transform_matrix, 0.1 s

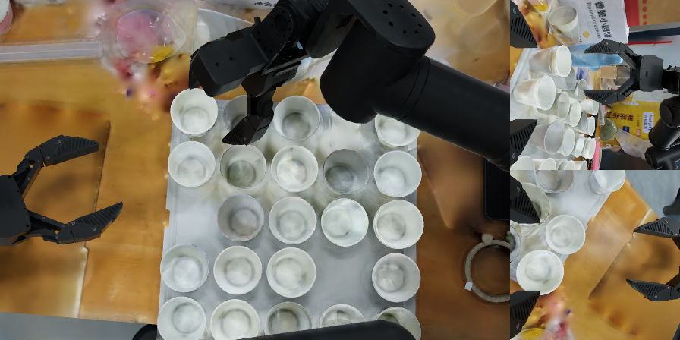R 418 39 114, -17 47 -87, 92 39 4, 83. L 351 188 110, 25 -93 -27, -96 -26 2, 86. Camera 155 19 1060, 18 -3 -98, -15 -99 0
right matrix: -0.359 0.918 -0.168 0.418 0.788 0.395 0.472 0.039 0.500 0.037 -0.865 0.114; gripper: 0.083
left matrix: 0.094 -0.964 0.248 0.351 -0.258 -0.265 -0.929 0.188 0.962 0.024 -0.273 0.110; gripper: 0.086

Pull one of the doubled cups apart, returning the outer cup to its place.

right matrix: -0.410 0.888 -0.209 0.427 0.769 0.459 0.444 0.056 0.490 0.022 -0.871 0.113; gripper: 0.082
left matrix: 0.067 -0.975 0.213 0.347 -0.251 -0.223 -0.942 0.181 0.966 0.010 -0.260 0.109
